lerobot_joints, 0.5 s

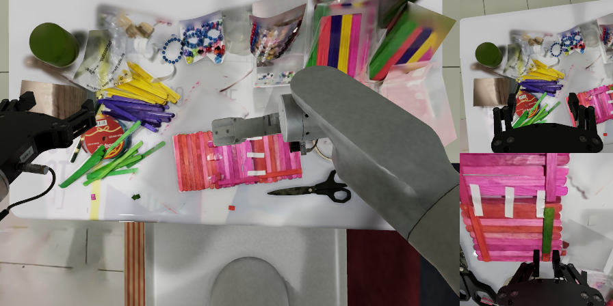R joints 32 6 -75 -42 -25 29 48, 347 -89 16, 0 0 -100, 99 10 0, 17. L joints 19 30 9 -124 -49 60 28, 360 229 276, 57 -9 -82, -14 -99 1, 69. Camera 304 -2 706, 0 4 -100, 0 -100 -4
{"right_j1.pos": 32.0, "right_j2.pos": 6.4, "right_j3.pos": -74.6, "right_j4.pos": -42.1, "right_j5.pos": -24.6, "right_j6.pos": 28.8, "right_j7.pos": 48.2, "right_grip.pos": 25, "left_j1.pos": 19.4, "left_j2.pos": 30.4, "left_j3.pos": 8.8, "left_j4.pos": -124.0, "left_j5.pos": -48.7, "left_j6.pos": 59.8, "left_j7.pos": 28.3, "left_grip.pos": 100}

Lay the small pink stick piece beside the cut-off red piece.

{"right_j1.pos": 31.3, "right_j2.pos": 13.4, "right_j3.pos": -74.4, "right_j4.pos": -54.5, "right_j5.pos": -24.6, "right_j6.pos": 34.3, "right_j7.pos": 51.1, "right_grip.pos": 23, "left_j1.pos": 21.1, "left_j2.pos": 30.0, "left_j3.pos": 8.7, "left_j4.pos": -118.7, "left_j5.pos": -54.3, "left_j6.pos": 60.9, "left_j7.pos": 32.6, "left_grip.pos": 88}
